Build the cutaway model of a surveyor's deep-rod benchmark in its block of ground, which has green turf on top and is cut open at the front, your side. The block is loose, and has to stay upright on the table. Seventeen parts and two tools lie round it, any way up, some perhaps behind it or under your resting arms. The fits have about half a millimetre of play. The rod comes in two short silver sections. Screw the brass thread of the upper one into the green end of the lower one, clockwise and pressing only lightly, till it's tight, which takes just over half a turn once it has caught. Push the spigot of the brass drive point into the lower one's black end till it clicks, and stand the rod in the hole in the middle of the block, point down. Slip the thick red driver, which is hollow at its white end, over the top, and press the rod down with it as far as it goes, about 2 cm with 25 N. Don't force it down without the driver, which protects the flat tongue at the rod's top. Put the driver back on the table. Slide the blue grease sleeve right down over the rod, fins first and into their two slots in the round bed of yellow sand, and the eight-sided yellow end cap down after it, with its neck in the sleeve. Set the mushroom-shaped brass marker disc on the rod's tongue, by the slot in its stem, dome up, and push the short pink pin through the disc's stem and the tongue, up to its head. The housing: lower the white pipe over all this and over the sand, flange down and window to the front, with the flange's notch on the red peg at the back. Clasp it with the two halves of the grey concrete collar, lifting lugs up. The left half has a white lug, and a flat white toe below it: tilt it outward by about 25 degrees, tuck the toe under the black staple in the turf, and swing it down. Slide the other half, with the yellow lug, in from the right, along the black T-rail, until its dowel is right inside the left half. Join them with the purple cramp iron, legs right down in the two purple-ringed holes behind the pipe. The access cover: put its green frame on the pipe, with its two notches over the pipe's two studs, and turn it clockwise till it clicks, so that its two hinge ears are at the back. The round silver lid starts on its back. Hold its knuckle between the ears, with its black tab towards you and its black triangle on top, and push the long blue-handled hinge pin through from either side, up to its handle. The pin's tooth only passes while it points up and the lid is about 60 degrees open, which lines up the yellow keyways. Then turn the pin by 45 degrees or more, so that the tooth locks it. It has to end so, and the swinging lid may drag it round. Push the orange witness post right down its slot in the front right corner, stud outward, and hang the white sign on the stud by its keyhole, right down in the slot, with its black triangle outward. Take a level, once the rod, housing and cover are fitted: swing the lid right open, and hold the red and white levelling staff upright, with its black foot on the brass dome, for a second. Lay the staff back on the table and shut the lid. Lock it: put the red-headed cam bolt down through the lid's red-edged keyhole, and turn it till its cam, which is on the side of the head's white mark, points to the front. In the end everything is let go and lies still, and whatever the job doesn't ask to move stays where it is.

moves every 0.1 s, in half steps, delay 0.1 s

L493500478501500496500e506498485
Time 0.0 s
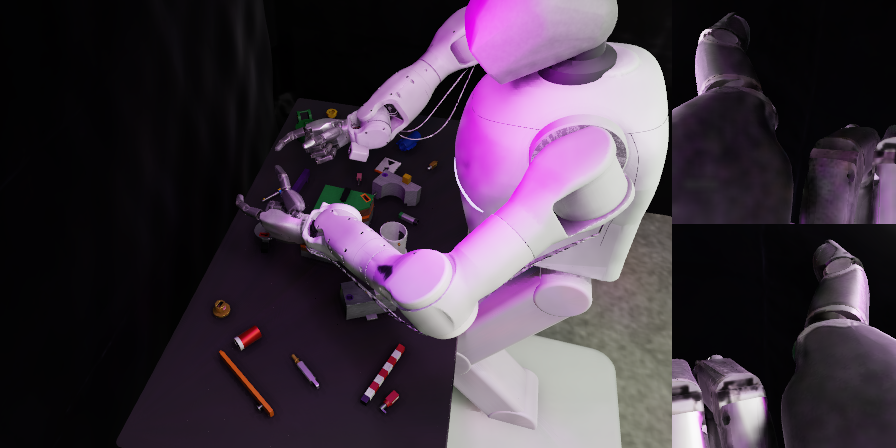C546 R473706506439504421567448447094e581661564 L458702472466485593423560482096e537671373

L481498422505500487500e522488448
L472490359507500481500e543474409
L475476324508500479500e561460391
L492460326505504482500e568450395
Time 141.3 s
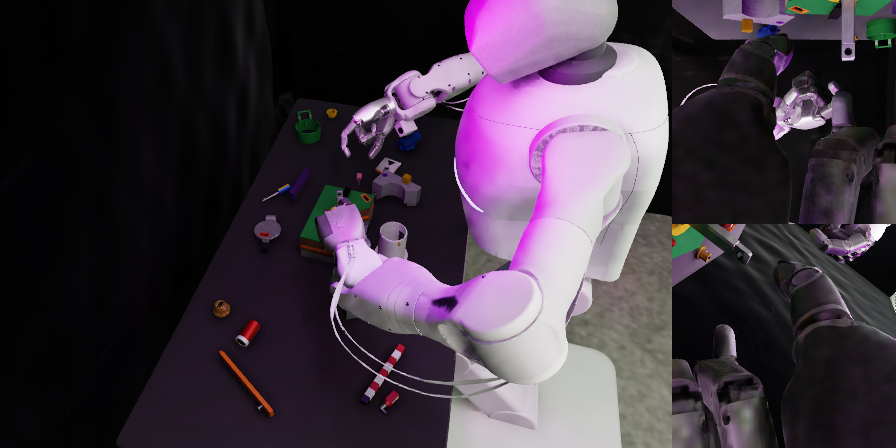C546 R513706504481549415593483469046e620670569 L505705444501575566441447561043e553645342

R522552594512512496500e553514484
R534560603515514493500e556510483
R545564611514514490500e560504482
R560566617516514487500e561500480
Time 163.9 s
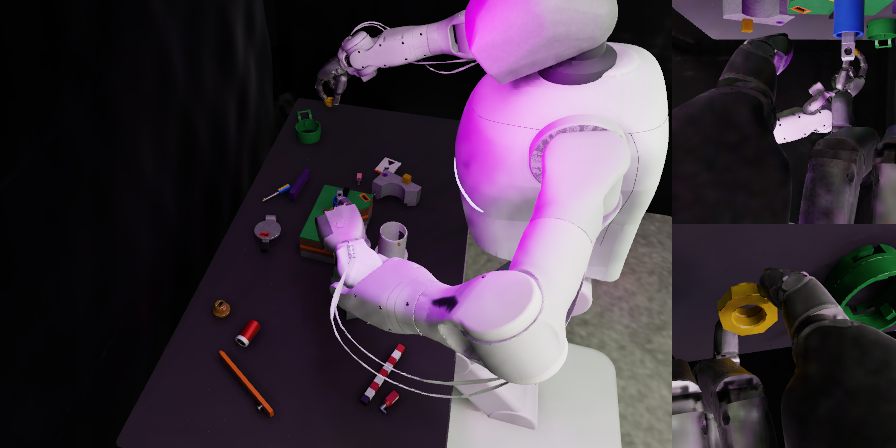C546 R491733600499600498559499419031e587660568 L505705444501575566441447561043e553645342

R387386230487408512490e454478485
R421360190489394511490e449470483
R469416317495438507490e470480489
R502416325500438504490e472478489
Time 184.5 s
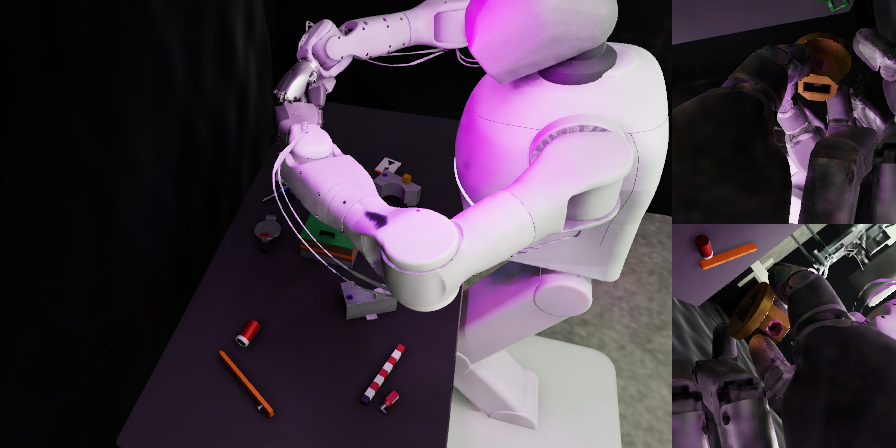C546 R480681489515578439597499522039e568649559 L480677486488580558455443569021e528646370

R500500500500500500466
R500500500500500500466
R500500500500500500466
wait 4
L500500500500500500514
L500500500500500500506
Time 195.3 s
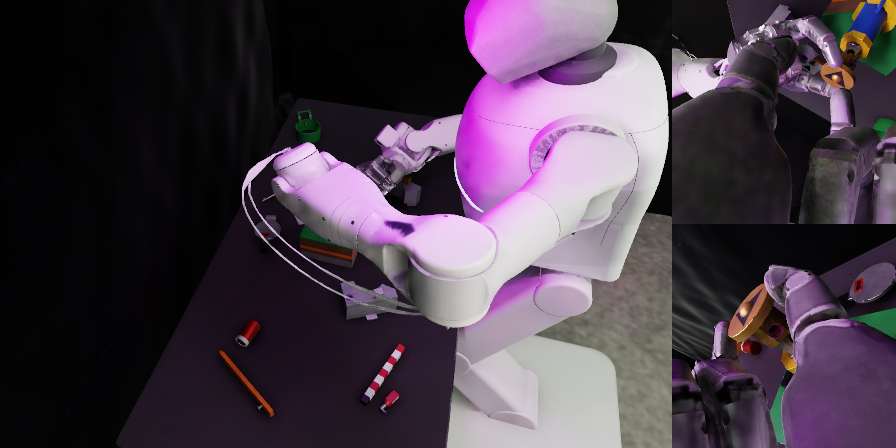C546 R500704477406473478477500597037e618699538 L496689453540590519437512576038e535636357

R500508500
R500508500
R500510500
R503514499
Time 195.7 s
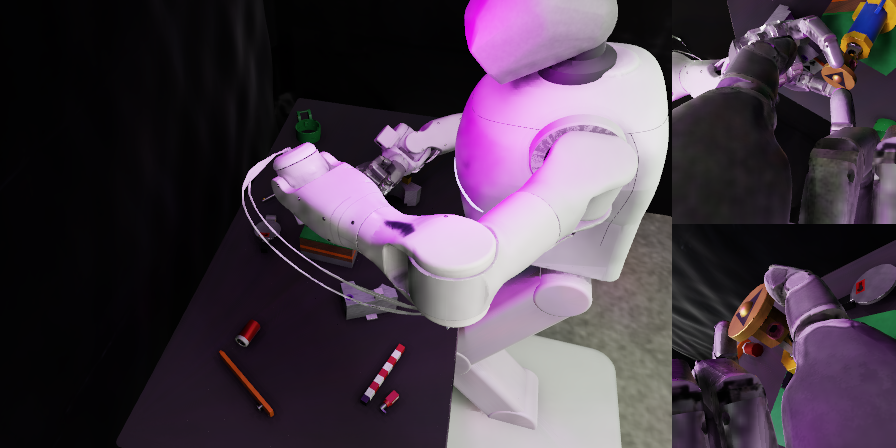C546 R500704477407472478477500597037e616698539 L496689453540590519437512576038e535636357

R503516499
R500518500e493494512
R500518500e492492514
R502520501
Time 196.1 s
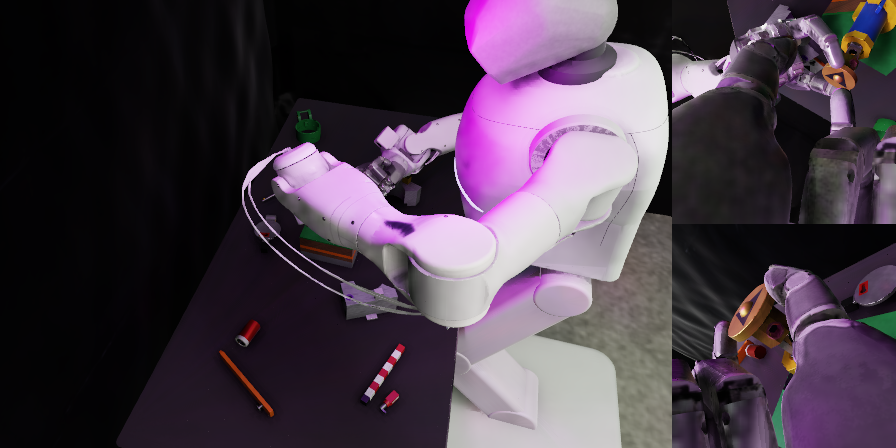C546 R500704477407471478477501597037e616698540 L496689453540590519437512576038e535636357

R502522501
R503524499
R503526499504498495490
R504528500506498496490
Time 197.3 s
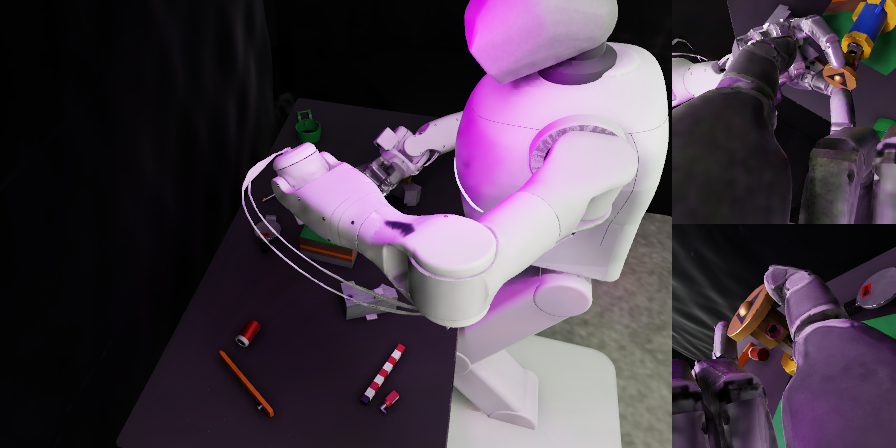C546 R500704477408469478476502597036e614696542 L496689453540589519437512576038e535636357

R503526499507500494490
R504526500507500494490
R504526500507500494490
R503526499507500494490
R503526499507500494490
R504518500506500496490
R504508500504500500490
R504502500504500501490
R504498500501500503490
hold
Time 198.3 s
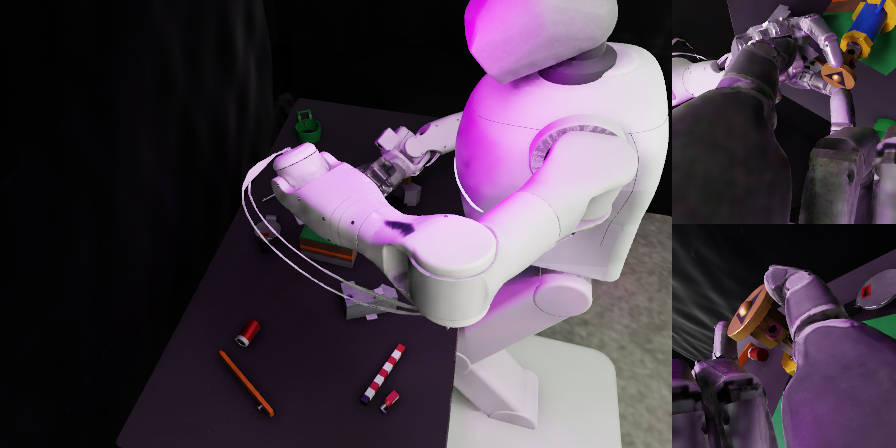C546 R500704477408468478477501597036e615696542 L496689453540589519437512576038e535636357

hold
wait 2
R501498503
R501496503
R499502502
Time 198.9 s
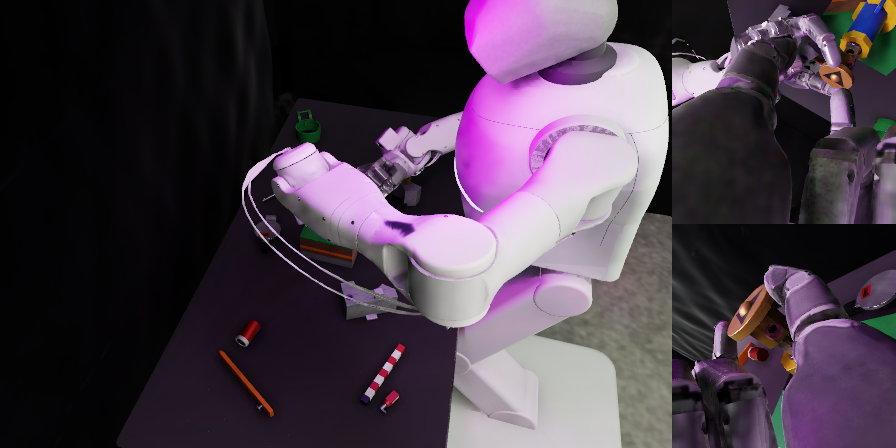C546 R501704477408468478477500597036e615696543 L496689453540589519437512576038e535636357

R499506502
R499506502
R500508500e493494512
R501510498e491492514
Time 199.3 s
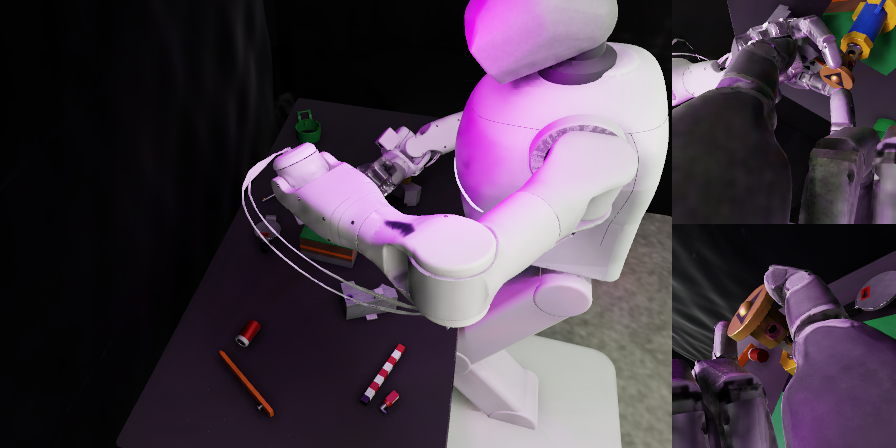C546 R501704477408467478477501597036e615696543 L496689453540589519437512576039e535636357

R500512500
R500514500
R500516500
R502518501
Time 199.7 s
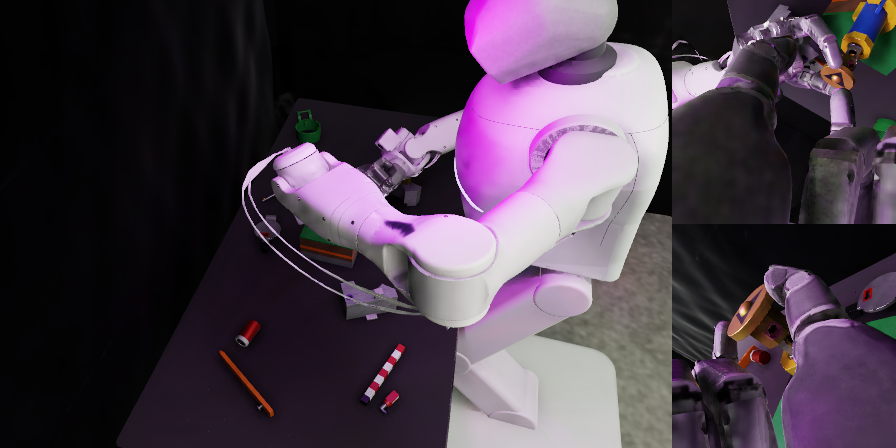C546 R500704477409466479477502597036e614695544 L496689453540589519437512576039e535636357

R502522501505500498490
R500520500506500496490
R500522500504500495490e494494510
R502526501505500493490e493492512
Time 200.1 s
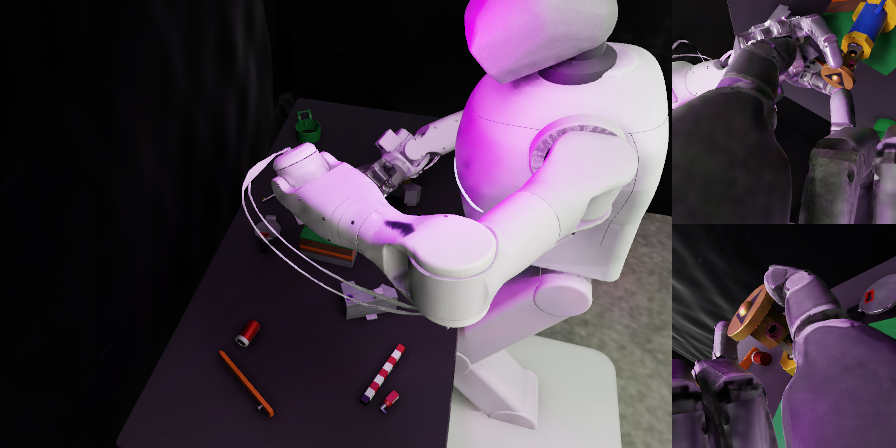C546 R500704477409464479477502597036e613695544 L496689453540589519437512576039e535636357

R502528501507500494490
R502532501507500494490
R502530501507500494490
R502530501507500494490
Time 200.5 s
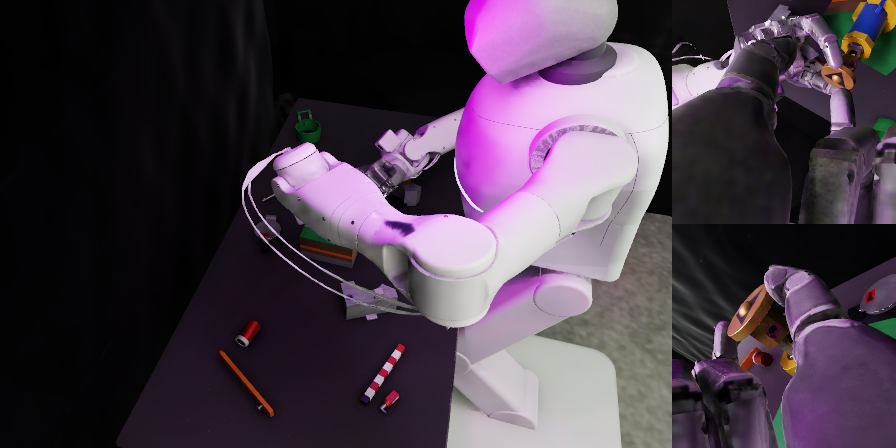C546 R500705477409464479477502597036e612694546 L496689453540589519437512576039e535636357

R502530501507500494490
R502530501507500494490
R502532501507500494490
R502530501507500494490
R500530500505500493490
R500530500505500493490
R502530501507500494490
R502530501507500494490
R502530501507500494490
R502532501507500494490
R502530501507500494490
R502530501507500494490
R501522498507502494490
R501512498507502494490
R503502497507502494490
R503496497504500495490
hold
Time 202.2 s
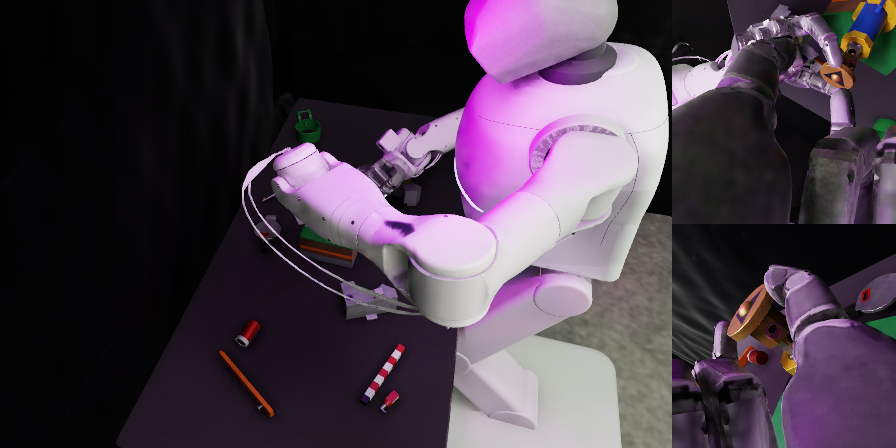C546 R501704477408466479478500598036e613694546 L496689453540589519437512576039e535636357

hold
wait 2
R498498499
R498492499501502498490
R498498499
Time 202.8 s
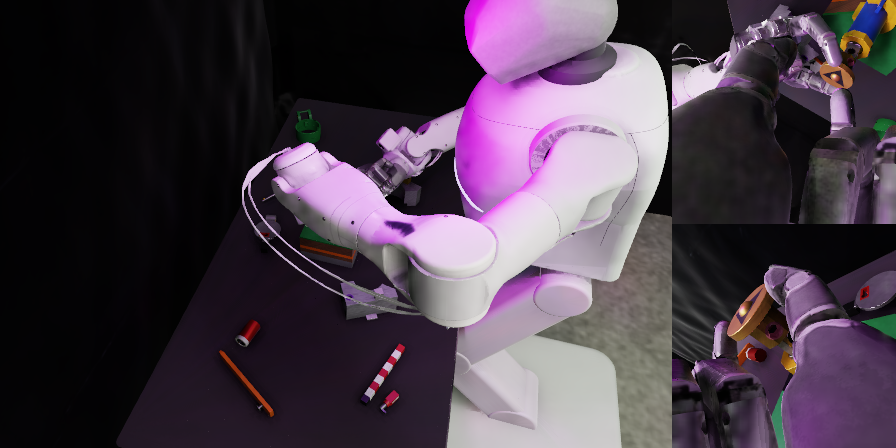C546 R501704477408468479478499598036e613694546 L496689453540589519437512576039e535636357

R498504499
hold
R500506500
R500508500
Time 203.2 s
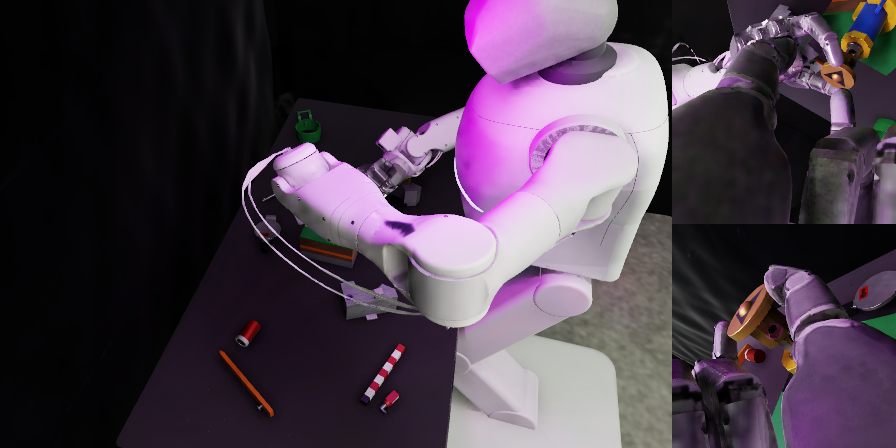C546 R500704477407468480478500598036e613694546 L496689453540589519437512576039e535636357

R500510500
R500512500e493494508
R500514500e492494510
R502516501
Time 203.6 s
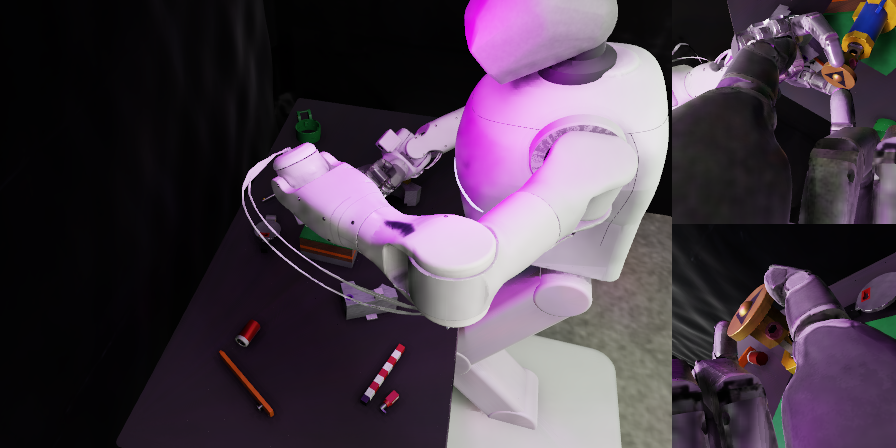C546 R500704477408466480478501598036e612694546 L496689453540589519437512576039e535636357

R502518501
R502518501
R501520498
R501524498
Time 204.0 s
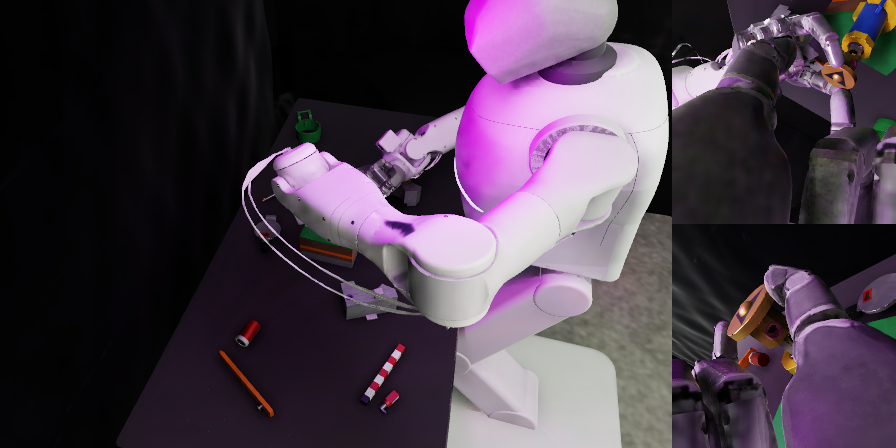C546 R500704477408465480478501598036e612694546 L496689453540589519437512576039e535636357

R502526501504500495490
R502528501504500495490
R501528498506500496490e493494508
R501528498506500496490e493494508
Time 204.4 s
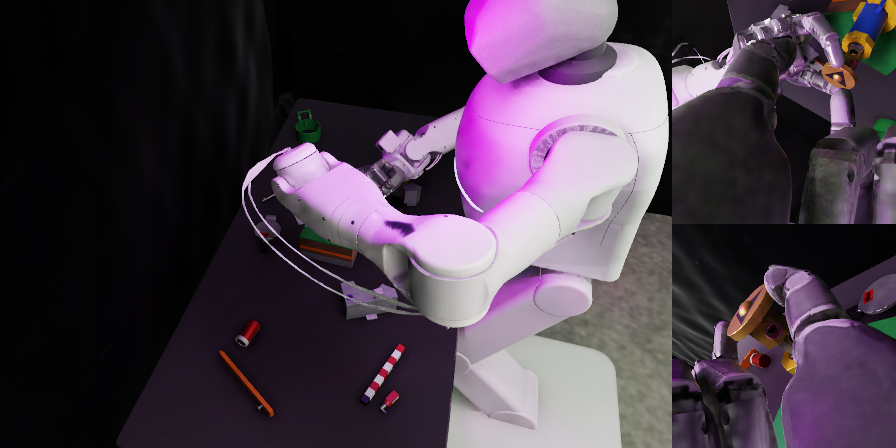C546 R500705477408465480478502598036e611694546 L496689453540589519437512576039e535636357

R502528501507500494490
R502528501505500493490
R500528500505500493490
R501528498505500493490
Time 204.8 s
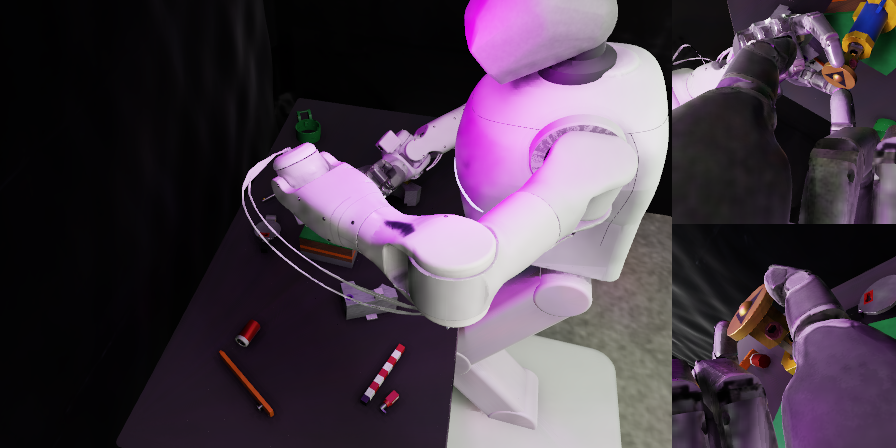C546 R500705477409465480479502598036e611693548 L496689453540589519437512576039e535636357

R503528499505500493490
R503528499507500494490
R503528499506500496490
R502528501506500496490
R502528501505500493490
R501528498505500493490
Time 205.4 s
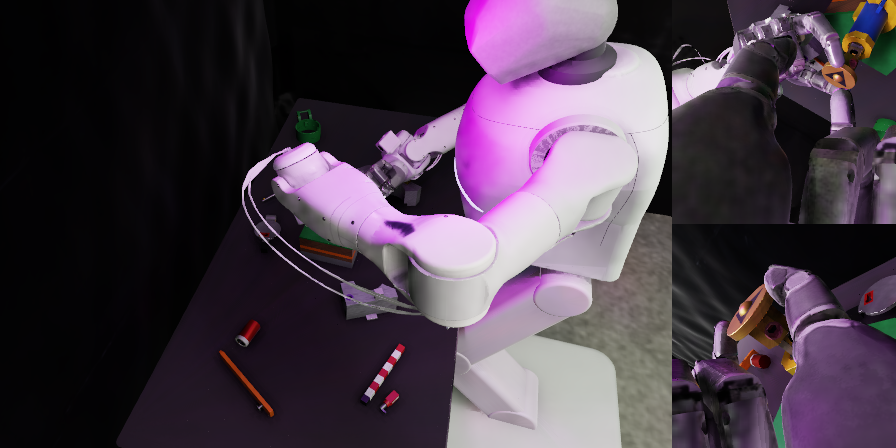C546 R500705477409464481479502598036e611693547 L496689453540589519437512576039e535636357

R501528498505500493490
R502528501507500494490
R503518499506498496490
R501508496
R501500496503500497490
R501494496
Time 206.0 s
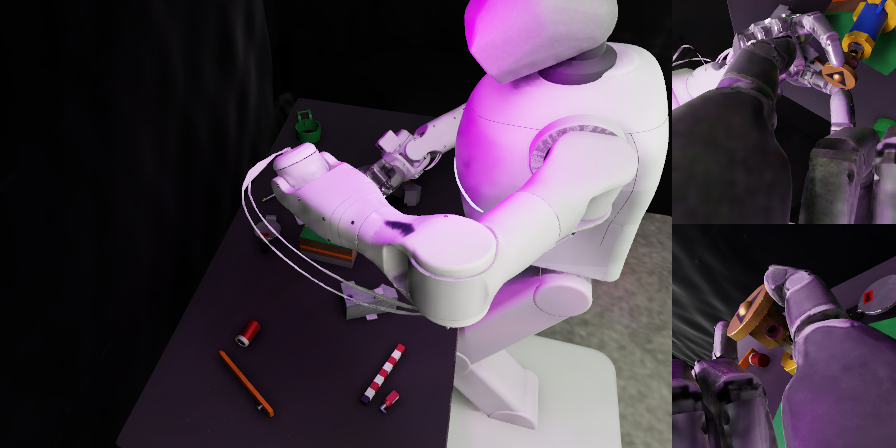C546 R500704477408465480478501598036e611693548 L496689453540589519437512576039e535636357

R503496499
hold
hold
hold
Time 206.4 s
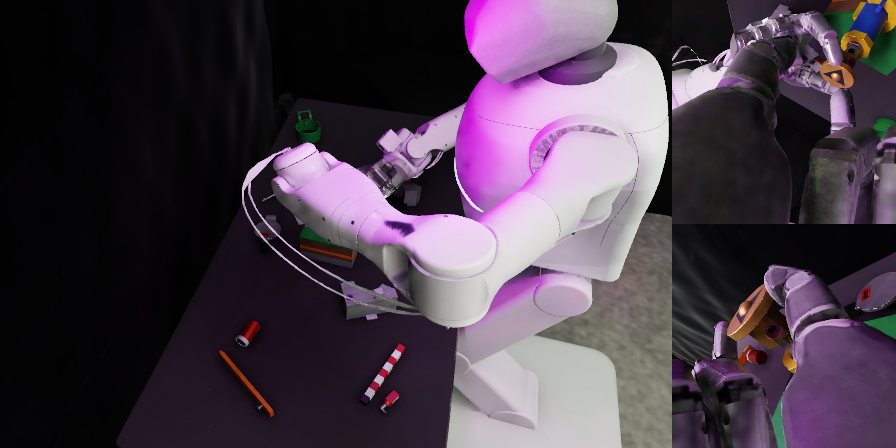C546 R501704476408467480478500598036e611693548 L496689453540589519437512576039e535636357

hold
R499498502499498502490
R498494506
R498500506
R499506502
R500504500
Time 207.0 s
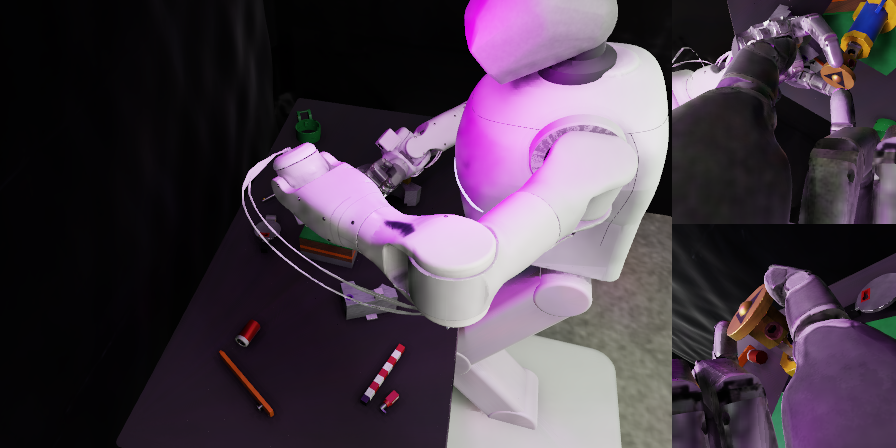C546 R500704477408466479478500597036e611692548 L496689453540589519437512576039e535636357

R500506500
R500508500
R500510500e493494508
R500512500e491494507
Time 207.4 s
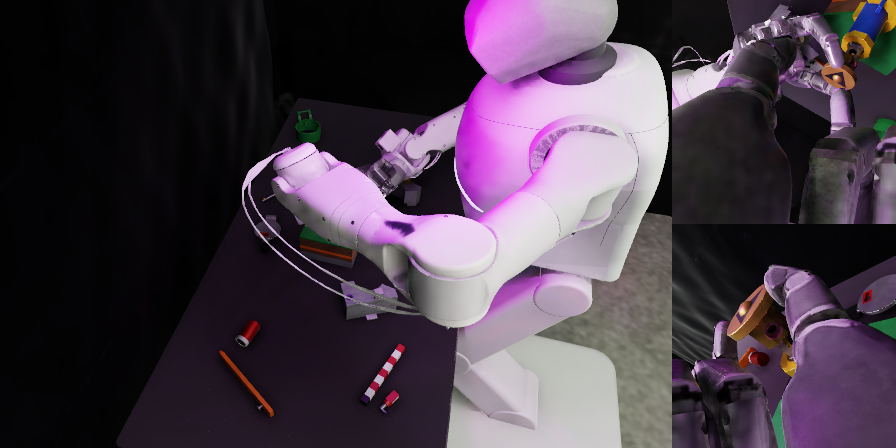C546 R500704477409465479478501597036e610693548 L496689453540589519437512576039e535636357

R501514503
R501516503
R500518500
R500518500
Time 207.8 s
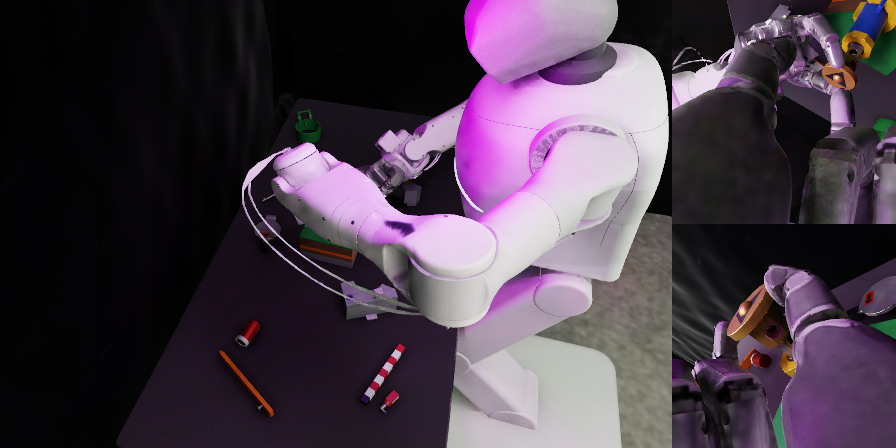C546 R500705477409464480478502597036e609692549 L496689453540589519437512576039e535636357

R502522501
R502524501
R502526501504498495490
R502528501504498495490
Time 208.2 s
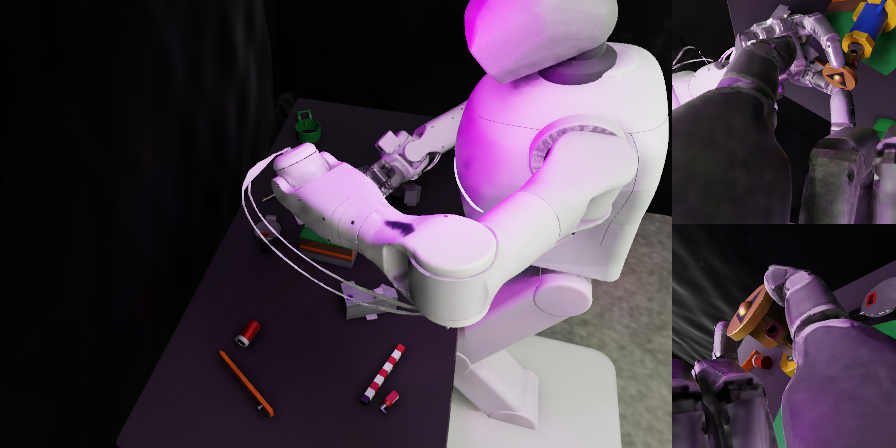C546 R500705477409463480477502597036e609692549 L496689453540589519437512576039e535636357

R500530500506500496490
R500528500507500494490e493494506
R500528500507500494490e493494506
R502528501507500494490
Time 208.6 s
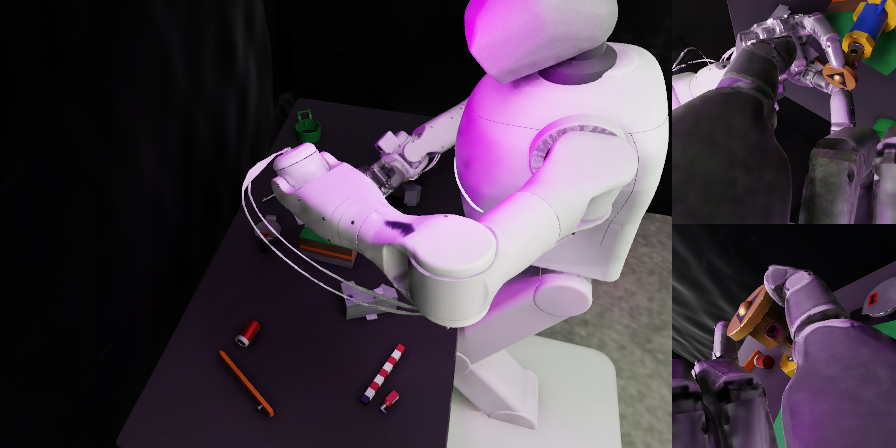C546 R500705477410462479477502597036e608692549 L496689453540589519437512576039e535636357

R502530501506500496490
R502528501506500496490
R502528501505500493490
R500528500505500493490
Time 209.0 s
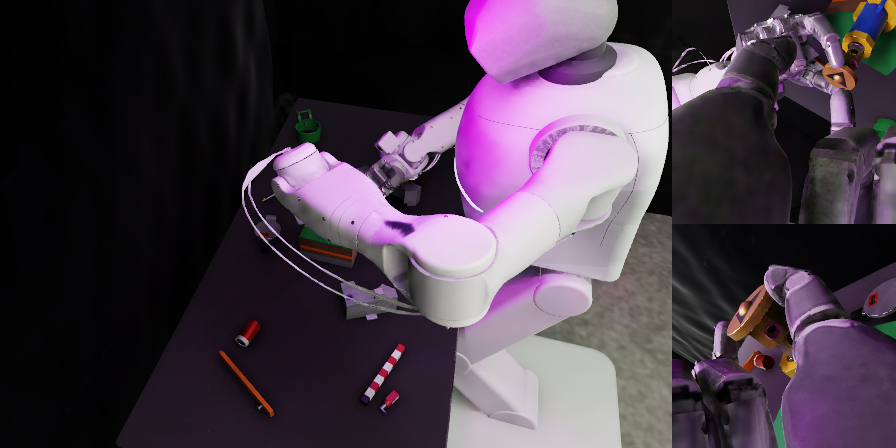C546 R500705477410462479477502597036e608691550 L496689453540589519437512576039e535636357

R502528501507500494490
R502528501507500494490
R502528501507500494490
R502528501507500494490
R502528501505500493490
R502528501505500493490
R501518498506500496490
R501510498506500496490
R501502496506502496490
R503494497
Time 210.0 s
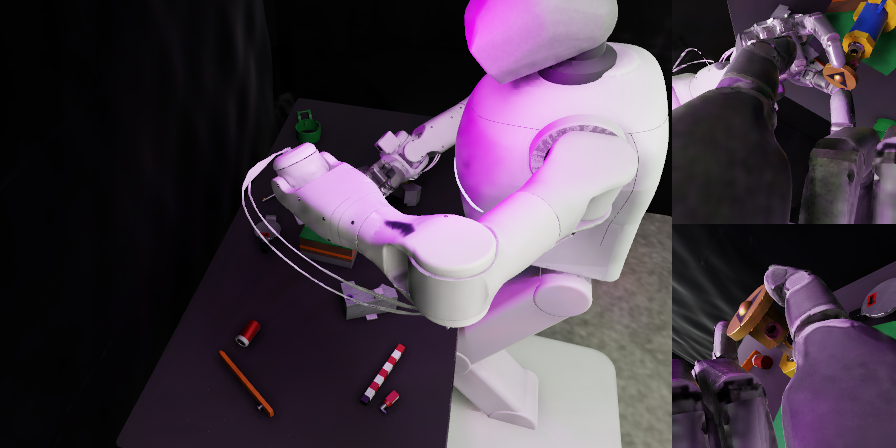C546 R500705477409463480478501597036e608691550 L496689453540589519437512576039e535636357

R503496499
hold
hold
hold
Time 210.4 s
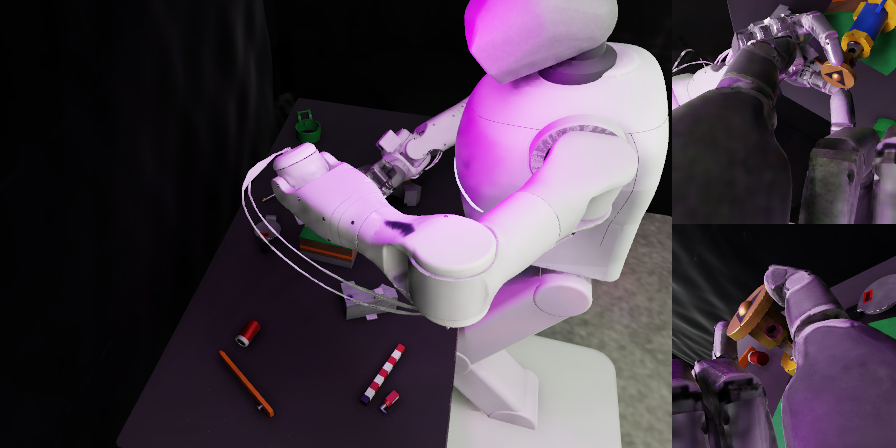C546 R500704476409465479478500598036e609691550 L496689453540589519437512576039e535636357

R500496500501498503490
R499494497
R499500497
R500504500
R500504500
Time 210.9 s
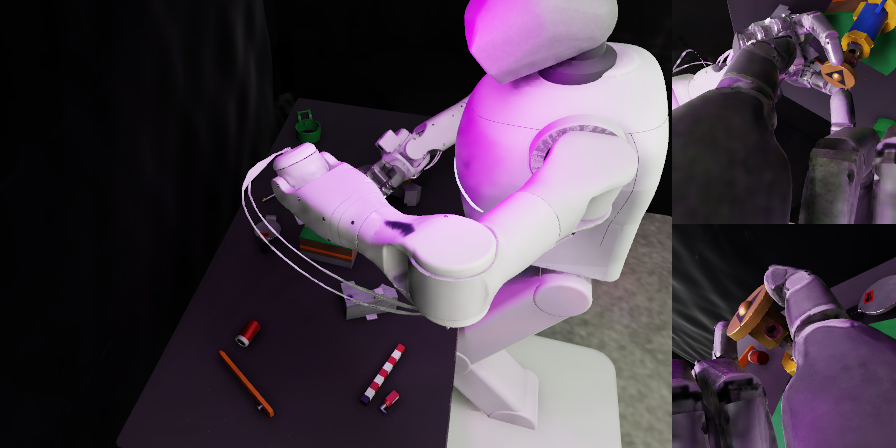C546 R500704476409465478477499597036e608691550 L496689453540589519437512576039e535636357

R500506500
R500508500
R500510500
R500512500
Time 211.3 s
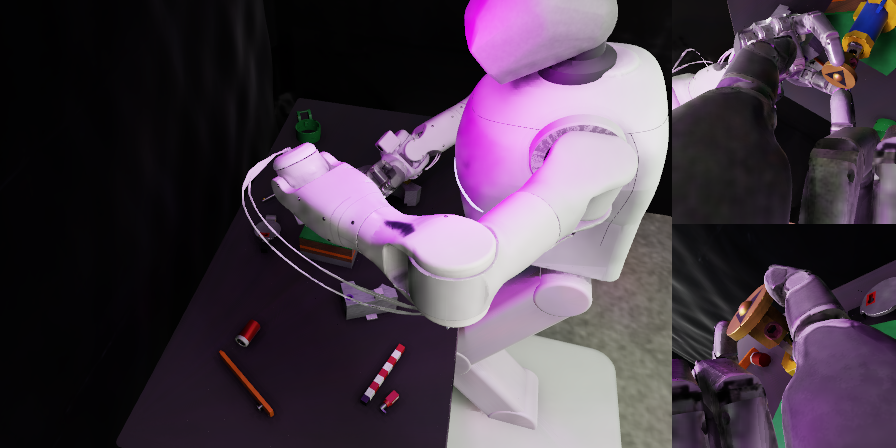C546 R500704476409463479477500597036e608691550 L496689453540589519437512576039e535636357

R500514500
R502516501
R502518501e493494506
R500518500e491494507
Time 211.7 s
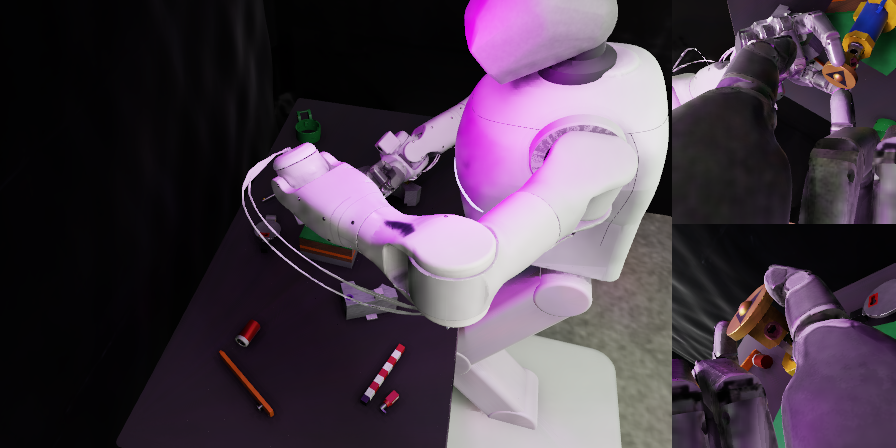C546 R500705476410462479477501597036e608691550 L496689453540589519437512576039e535636357

R500520500
R502524501
R502526501
R502528501504500495490
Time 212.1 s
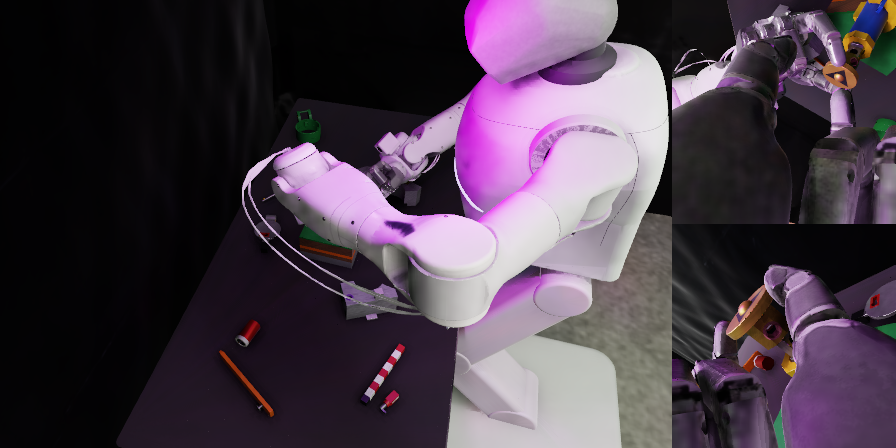C546 R500705476410461479477501597036e607691550 L496689453540589519437512576039e535636357

R502528501504500495490
R502528501506500496490
R502528501507500494490
R502528501505500493490
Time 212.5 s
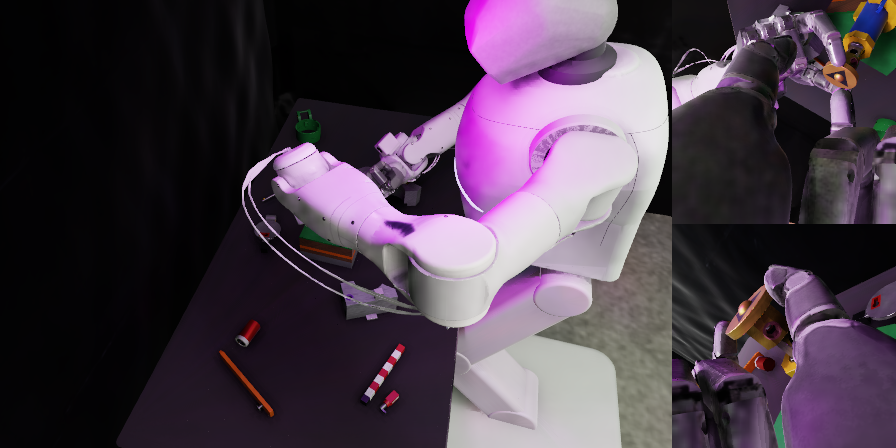C546 R500705476411460479477501597036e607691550 L496689453540589519437512576039e535636357

R502528501505500493490
R503528499507500494490
R503528499507500494490
R502528501507502494490
R502528501505502493490
R502528501505500493490
R502528501507500494490
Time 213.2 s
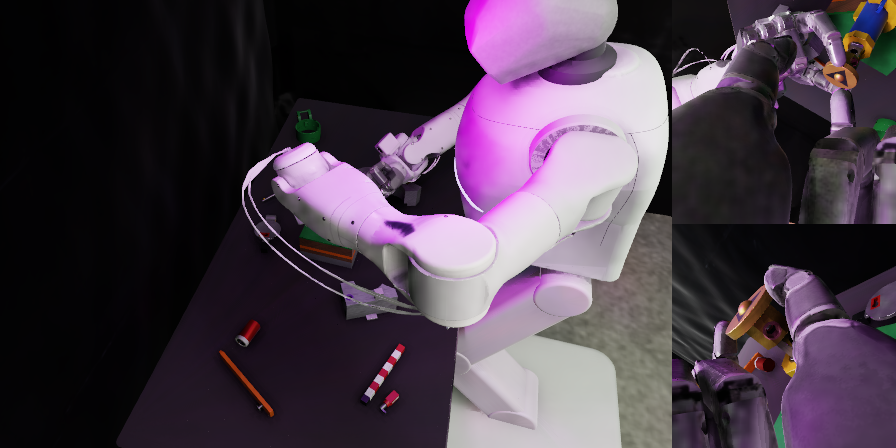C546 R500705476410460480477501597036e607691550 L496689453540589519437512576039e535636357

R502528501507500494490
R502528501507500494490
R502528501505500493490
R503518499503500497490
R503510499504500500490
R503502499504500501490
R503494497502500505490
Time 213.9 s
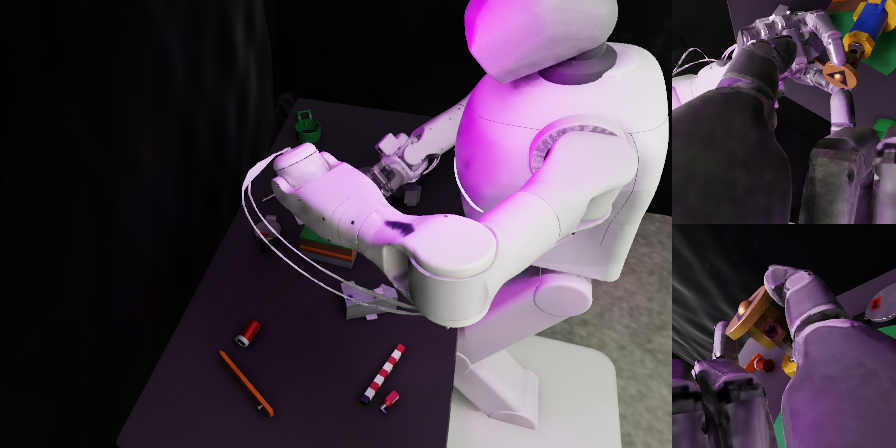C546 R500705476411460479477501597036e607691550 L496689453540589519437512576039e535636357

R503498499
hold
hold
hold
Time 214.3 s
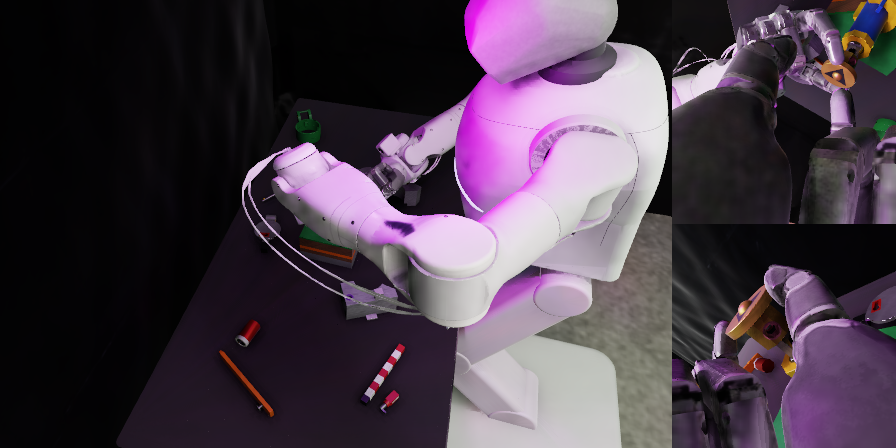C546 R500705476411459479477499597036e607691550 L496689453540589519437512576039e535636357

R500496500
R497492501
R497498501
R497504501
hold
R500504500
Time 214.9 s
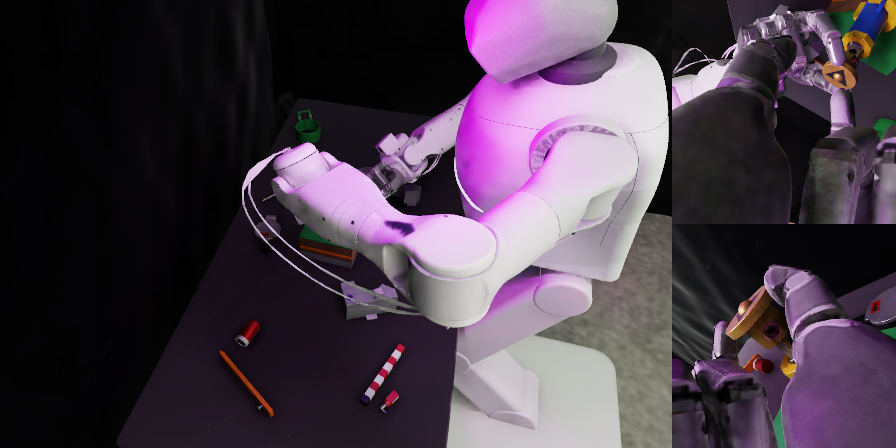C546 R500705476411458479477499597036e607691550 L496689453540589519437512576039e535636357

R500508500
R500508500
R500510500
R500514500e492494505
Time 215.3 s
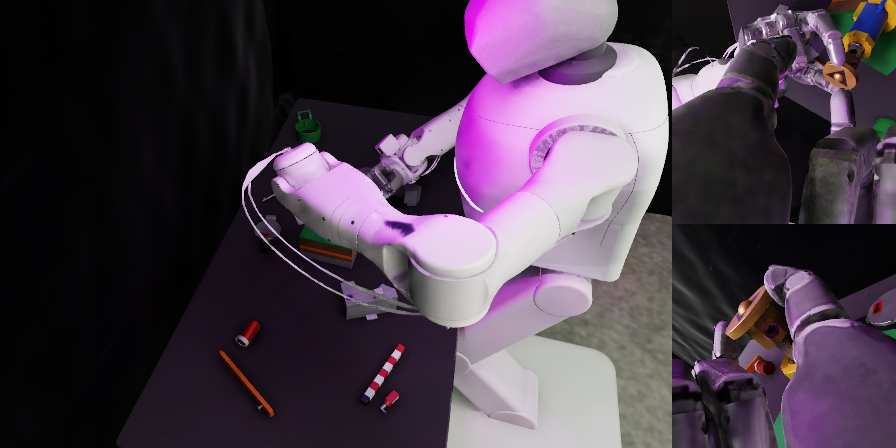C546 R500705476412457479477500597036e606691550 L496689453540589519437512576039e535636357

R500516500e491494507
R500518500
R500518500
R502520501
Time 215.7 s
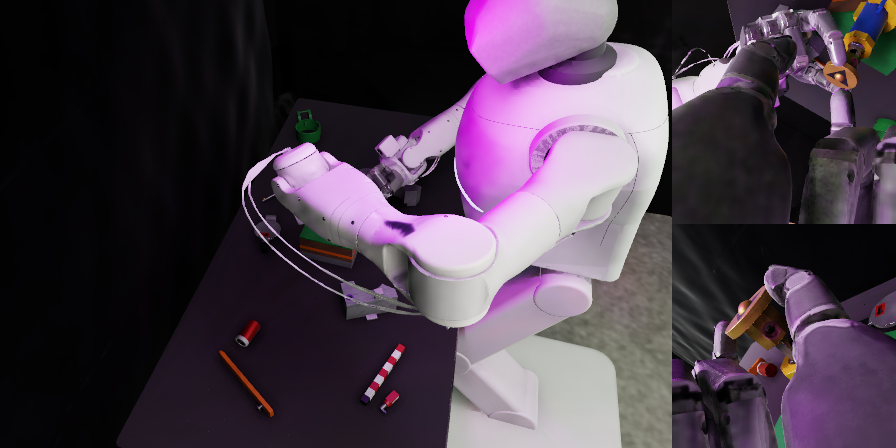C546 R500705476413456480477500597036e605690550 L496689453540589519437512576039e535636357

R502522501
R502524501
R503526499504502495490
R503526499504502495490
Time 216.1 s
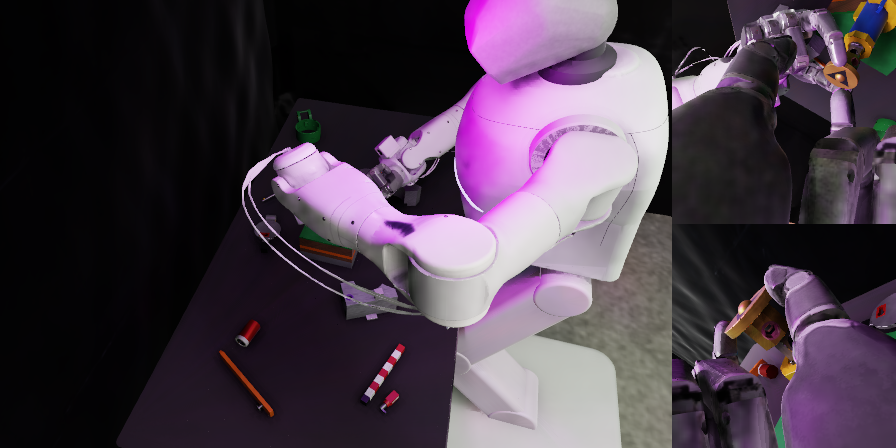C546 R500705476413455480477501597036e605691550 L496689453540589519437512576039e535636357

R500526500505500493490e493494506
R502526501505500493490e493494508
R502526501505500493490
R502526501505500493490
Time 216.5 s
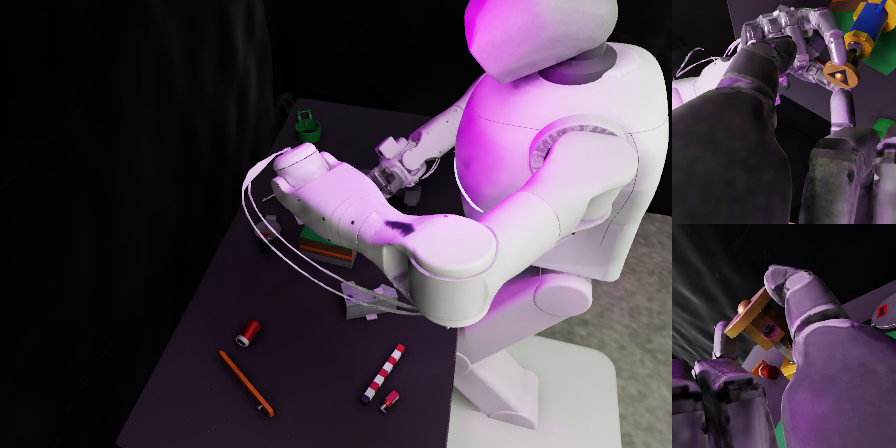C546 R500705476413455481478502597036e604690550 L496689453540589519437512576039e535636357

R502526501507500494490
R502526501505500493490
R502526501505500493490
R502524501505500493490
R502526501505500493490
R502526501505500493490
R502526501505500493490
R502526501505500493490
R502526501505500493490
R502516501505500498490
R503508499504502501490
R503500499500502504490
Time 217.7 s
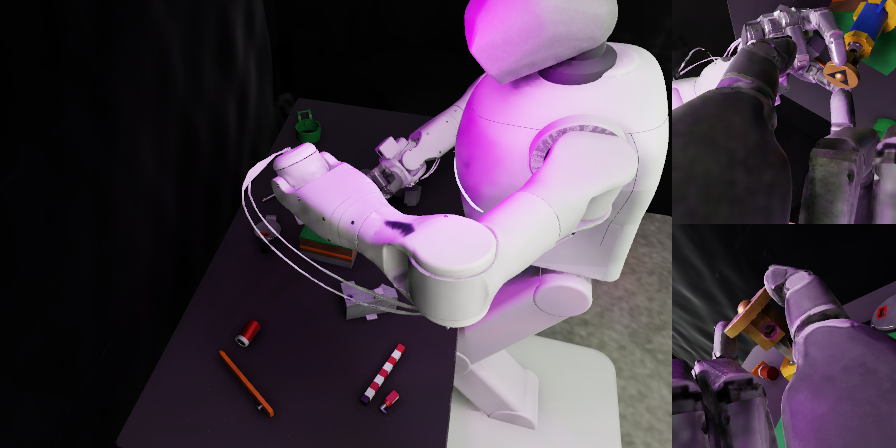C546 R500705476413454481478501598036e604690550 L496689453540589519437512576039e535636357

R503492499500502506490
R500496500
hold
hold
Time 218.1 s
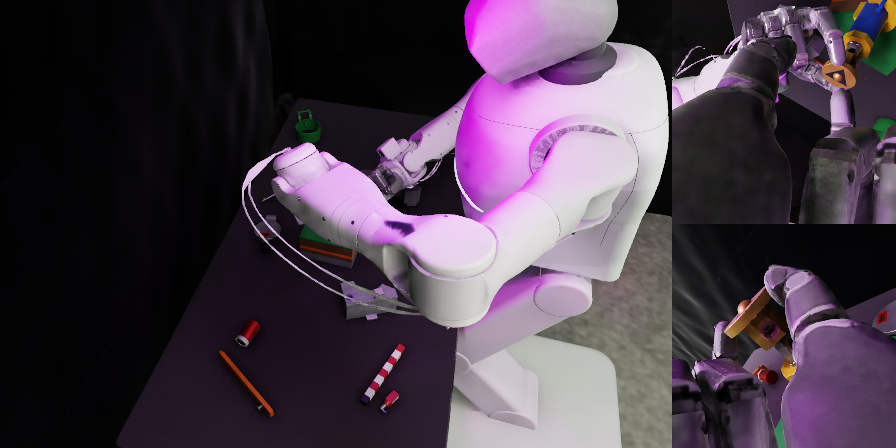C546 R500705476414452481479500598036e604690550 L496689453540589519437512576039e535636357

hold
R503494499499504502490
R505488498499506504490
R503496499
R500504500
